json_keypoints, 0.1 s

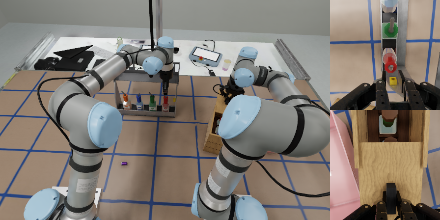R 587 -413 197, 0 1 -100, 27 96 1, 19. L 621 -50 216, -1 -1 -100, 100 -2 -1, 26. Camera -110 -63 949, 63 1 -78, 4 -100 1
{"right": {"points": [587.4, -413.4, 316.9, 581.7, -431.5, 196.8, 592.4, -393.7, 197.0]}, "left": {"points": [622.9, -49.1, 335.5, 644.0, -50.5, 215.2, 598.5, -49.4, 215.8]}}

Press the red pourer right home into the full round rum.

{"right": {"points": [592.1, -414.8, 317.5, 584.5, -439.0, 197.3, 598.7, -389.1, 197.6]}, "left": {"points": [622.1, -48.8, 340.5, 644.0, -50.5, 220.4, 598.4, -49.4, 220.7]}}
